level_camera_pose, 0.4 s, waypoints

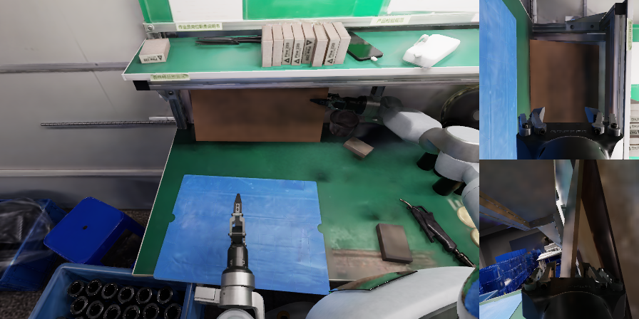R 256 536 729, -99 -13 10, 5 31 95, 39. L -22 564 307, 1 0 100, 0 -100 0, 69. Camera 707, -3 77 63, 100 3 0
R564634432401487510505531595039 L494641327501500600500400500069

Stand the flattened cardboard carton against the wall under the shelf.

R567634432401489511508531595055 L494641327501500600500400500070
